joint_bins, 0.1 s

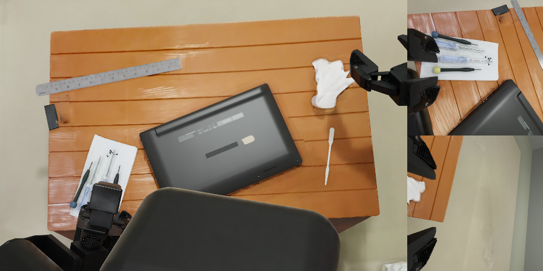R joints 8 -12 -16 -117 3 47 35, 490 -328 183, 80 22 -56, 27 -96 0, 82. L joints 28 45 -26 -128 51 44 45, 205 211 30, 44 2 -90, -25 -96 -14, 26. Camera 109 18 1106, 23 -1 -97, -5 -100 0

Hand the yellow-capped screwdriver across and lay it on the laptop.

128 128 128 128 128 128 128 255 128 128 127 129 127 127 127 80
